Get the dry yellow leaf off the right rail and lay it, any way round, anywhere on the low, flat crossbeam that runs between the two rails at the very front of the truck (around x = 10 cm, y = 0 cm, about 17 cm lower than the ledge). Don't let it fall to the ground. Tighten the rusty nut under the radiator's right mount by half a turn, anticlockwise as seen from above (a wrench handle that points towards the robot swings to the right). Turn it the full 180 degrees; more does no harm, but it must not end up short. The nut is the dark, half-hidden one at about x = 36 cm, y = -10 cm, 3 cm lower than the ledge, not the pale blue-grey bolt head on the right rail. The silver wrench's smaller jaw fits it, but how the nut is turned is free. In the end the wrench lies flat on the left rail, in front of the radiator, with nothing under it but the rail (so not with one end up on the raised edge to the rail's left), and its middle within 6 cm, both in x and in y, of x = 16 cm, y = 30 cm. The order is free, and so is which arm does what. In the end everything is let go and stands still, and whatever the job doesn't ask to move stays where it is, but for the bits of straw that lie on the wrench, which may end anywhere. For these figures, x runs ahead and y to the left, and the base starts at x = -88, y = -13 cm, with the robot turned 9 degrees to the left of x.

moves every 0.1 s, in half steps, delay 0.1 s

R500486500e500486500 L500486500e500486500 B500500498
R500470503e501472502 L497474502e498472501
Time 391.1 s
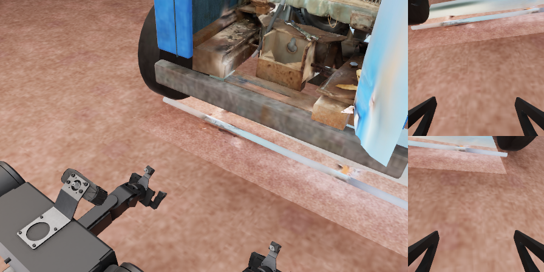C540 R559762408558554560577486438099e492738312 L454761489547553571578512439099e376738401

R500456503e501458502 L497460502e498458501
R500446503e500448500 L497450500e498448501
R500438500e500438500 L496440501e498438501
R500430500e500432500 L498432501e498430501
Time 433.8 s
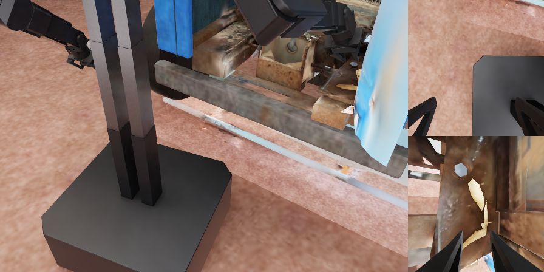C540 R613636507551584517579462452035e541567444 L390683573514592536593500463099e356590503

R527510491491496499500
R521510487491498499500
R519508493494498500500
R519506494494498500500
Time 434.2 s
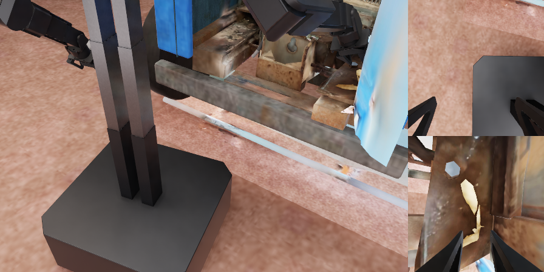C540 R617638506550585514580460456035e545566446 L390683573514592536593500463099e356590503

R521504494493498499500
R519504494495498498500
R513502495
R507500495
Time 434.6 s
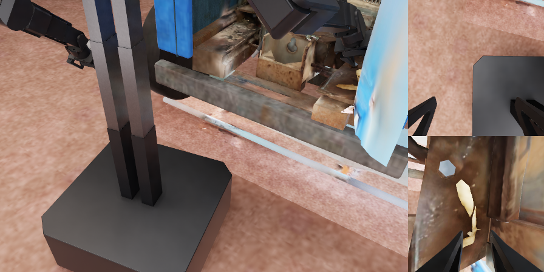C540 R620639506550585513581459458035e547565448 L390683573514592536593500463099e356590503

R506500498
R506500498
R506500498
R506498498
R506498498
R504498499
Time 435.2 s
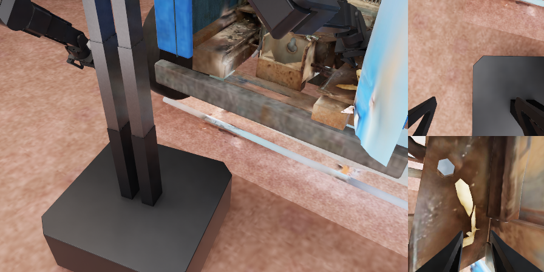C540 R620639505551585513581459458035e547565448 L390683573514592536593500463099e356590503

R504498499
R504498499
R504498499
hold
hold
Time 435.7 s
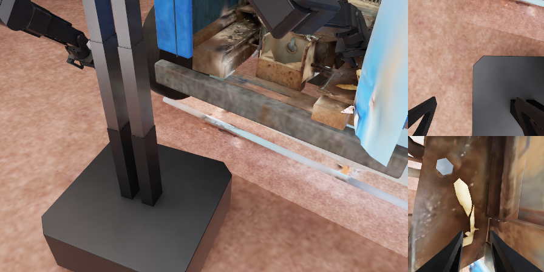C540 R621639505551585512581458458035e548565448 L390683573514592536593500463099e356590503

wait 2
R509518501
R516534502
R512530497
R509526494
R509524496
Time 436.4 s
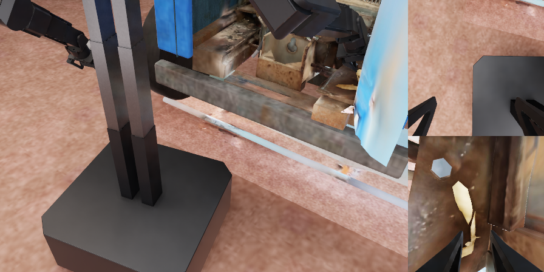C540 R623644506551585513581458459035e549567451 L390683573514592536593500463099e356590503

R508524499
R505514496
R502512495
R503514497
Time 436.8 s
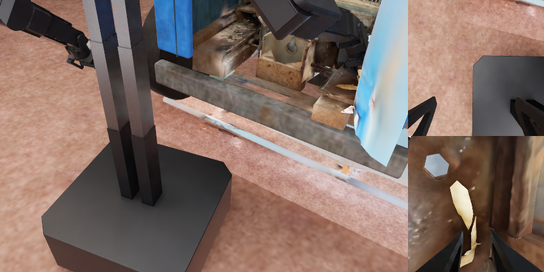C540 R625647506551585513581458459035e550569454 L390683573514592536593500463099e356590503

R501514497
R500514496
R499516496
R499516496
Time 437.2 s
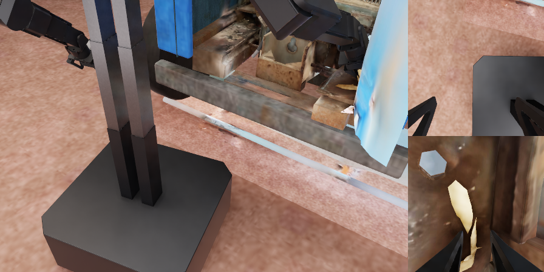C540 R626650506551585513581457459035e551569455 L390683573514592536593500463099e356590503

R497510497501500502495
R494506496499500503495
R495504498498502501490
R495504498500502500490
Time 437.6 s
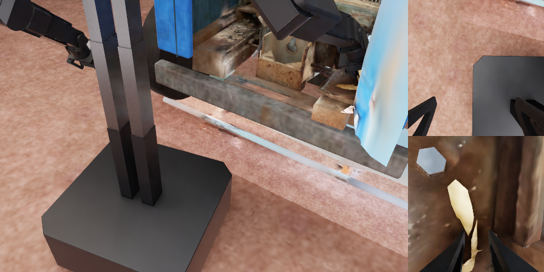C540 R626651506551585513581458459029e551570456 L390683573514592536593500463099e356590503

R494504502501500502490
R494502500501500502490
R496502500501502502490
R496502500501502502493
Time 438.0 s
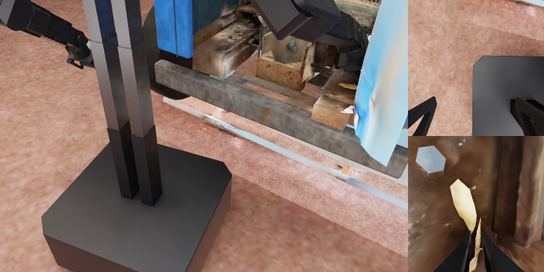C540 R626651506551585512581457459013e551570456 L390683573514592536593500463099e356590503

R496502500503500501494
R493504499503500501495
R494504496501502502495
R494504496
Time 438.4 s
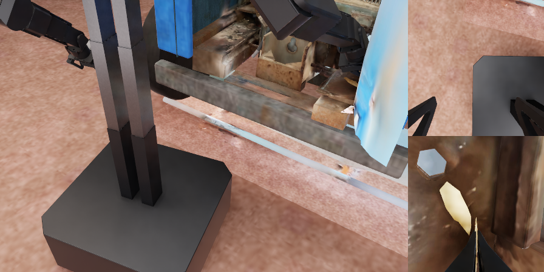C540 R626651506551585513581457459001e551570456 L390683573514592536593500463099e356590503

R494504496
R494504496
R494504496
R496502495500502500505
R497500497
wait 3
R497486503
R496474501
R493460503
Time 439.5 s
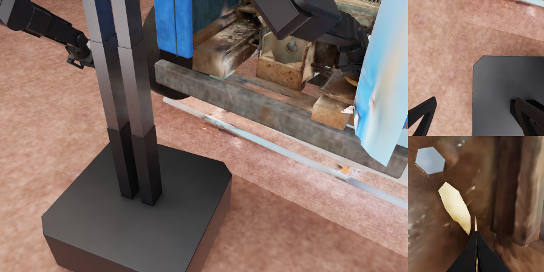C540 R626650506551585511581457459000e551570455 L390683573514592536593500463099e356590503

R489454504
R482448509
R480442510
R487460512
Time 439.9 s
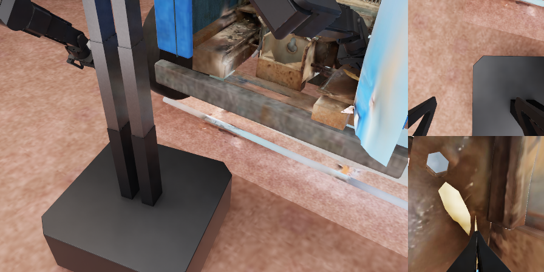C540 R623643505550586511581458458000e549567451 L390683573514592536593500463099e356590503

R496480510
R498494505
R499494503
R499494503
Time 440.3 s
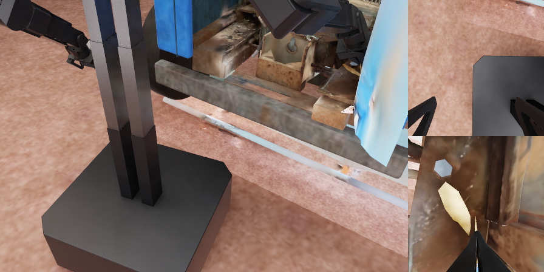C540 R622640506551585512581458459000e548566449 L390683573514592536593500463099e356590503

R499494503
R499494503
R499494503
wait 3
R471492503500486500500
R441484504500474500500
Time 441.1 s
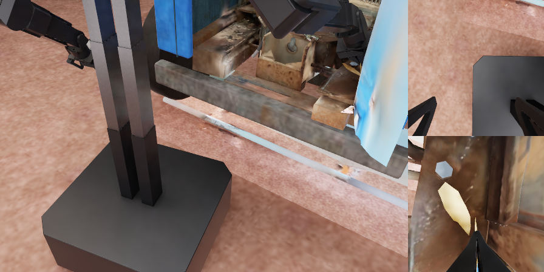C540 R621639506551585513581458460000e548565448 L390683573514592536593500463099e356590503

R439484503500474500500
R441480509501472497500
R435480509501470497500
R436488502500476500500
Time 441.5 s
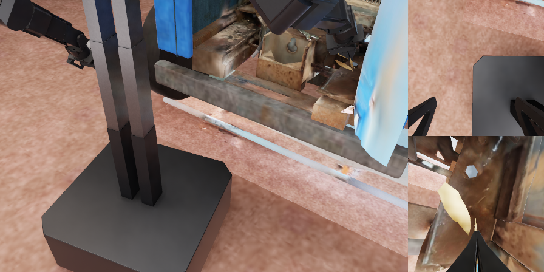C540 R610635508548585523587457476000e545559442 L390683573514592536593500463099e356590503

R436490506500472500500
R432486514502464499500
R453492506500476500500
R462496509501478497500
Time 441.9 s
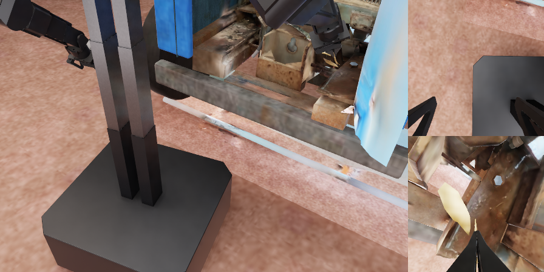C540 R597633509541585533591458494000e542553437 L390683573514592536593500463099e356590503

R460498518503468497500
R447502519502462499500
R451504517501460497500
R450506520499460498500
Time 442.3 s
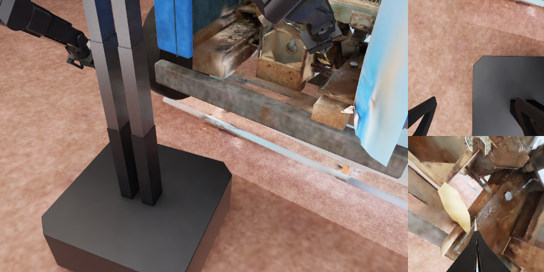C540 R589632512535582545589456512000e542550435 L390683573514592536593500463099e356590503

R451504524499460498500
R450504526501458497500
R451506522501458497500
R451520522501462497500
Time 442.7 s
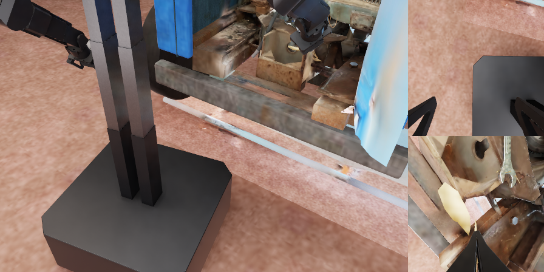C540 R580632517522580555581453536000e545547436 L390683573514592536593500463099e356590503

R451532524501466497500
R457552526504474499500
R471560531507480495500
R481564523506488498500
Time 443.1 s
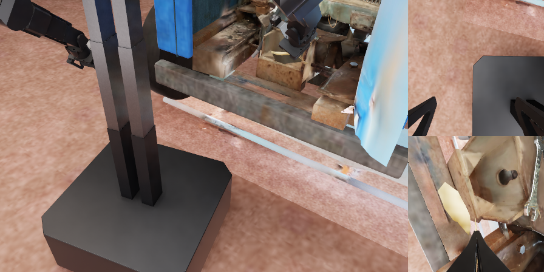C540 R571639523510578561569450552000e548549439 L390683573514592536593500463099e356590503

R484570515504492499500
R486578512504494499500
R486580512502496499500
R497580510
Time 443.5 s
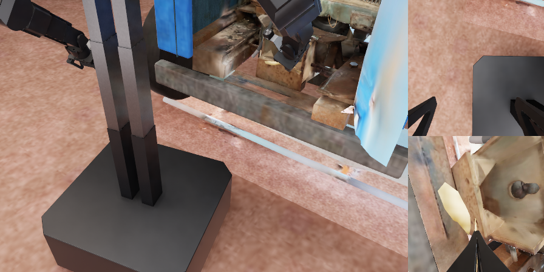C540 R568651527507575566563446555000e547560445 L390683573514592536593500463099e356590503

R501574508498498501500
R505566507
R504546500
R502538499
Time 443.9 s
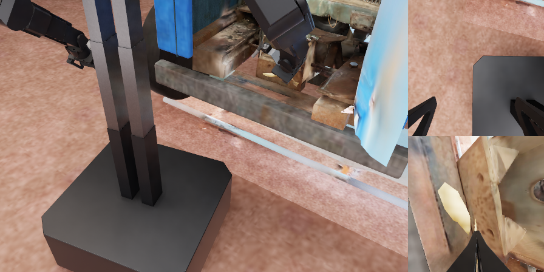C540 R568663530507575566563445555000e546569450 L390683573514592536593500463099e356590503

R500536500
R500536504
R499532503
R499528503
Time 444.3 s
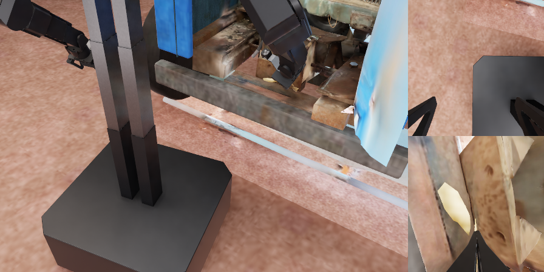C540 R569668530507575566563445555000e546573453 L390683573514592536593500463099e356590503

R498520501
R496518501
R496520501
R494524502
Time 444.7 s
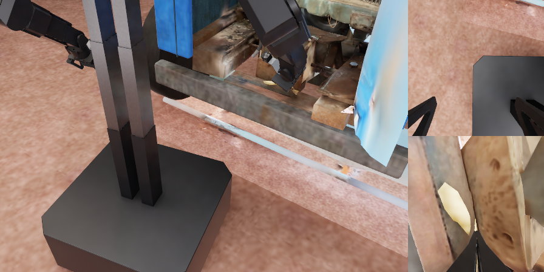C540 R569670530507575566563446555000e545574454 L390683573514592536593500463099e356590503

R494522502
R496516501
R496510501
R494508502
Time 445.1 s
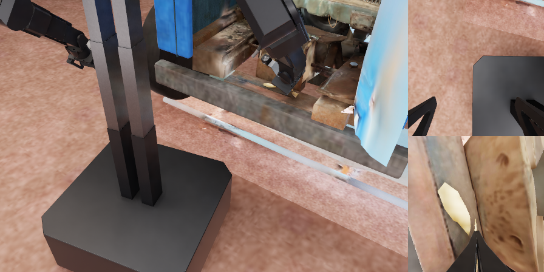C540 R569673530507575566563446555000e545576455 L390683573514592536593500463099e356590503

R495506504
R495506504
R494506502
R494506502
R494508502
R495506504
R494508502
R495506504
R494508502
R494506502
R494508502500498500520
R495506504500498500520
R494508502500498500513
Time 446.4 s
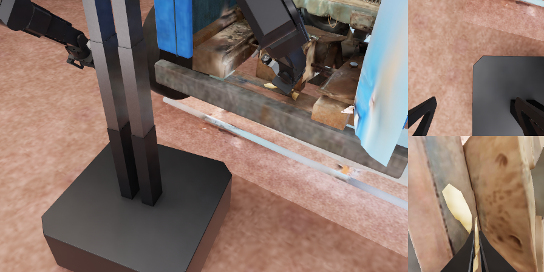C540 R569672530507575566563445555012e545576455 L390683573514592536593500463099e356590503

R494508502
R494508502
R494508502
R493508503
